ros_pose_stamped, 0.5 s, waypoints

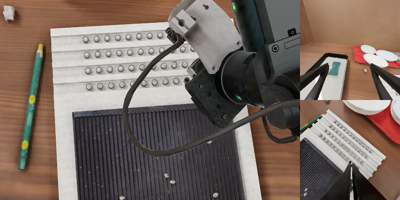R 274 -96 59, 38 37 -85, 73 -68 3, 5. L 243 265 178, 100 5 -9, 6 -99 11, 95. Camera 4 8 730, 33 -7 -94, 1 -100 7
right_pose: {position: {x: 0.2740, y: -0.0964, z: 0.0590}, orientation: {x: -0.880, y: -0.388, z: -0.257, w: 0.096}}
right_gripper: {position: 0.0047}
left_pose: {position: {x: 0.2433, y: 0.2649, z: 0.1777}, orientation: {x: 0.735, y: 0.059, z: 0.675, w: 0.023}}
left_gripper: {position: 0.0954}

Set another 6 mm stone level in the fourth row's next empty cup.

right_pose: {position: {x: 0.2761, y: -0.0936, z: 0.0372}, orientation: {x: -0.880, y: -0.362, z: -0.284, w: 0.118}}
right_gripper: {position: 0.0008}
left_pose: {position: {x: 0.2433, y: 0.2650, z: 0.1778}, orientation: {x: 0.734, y: 0.059, z: 0.676, w: 0.023}}
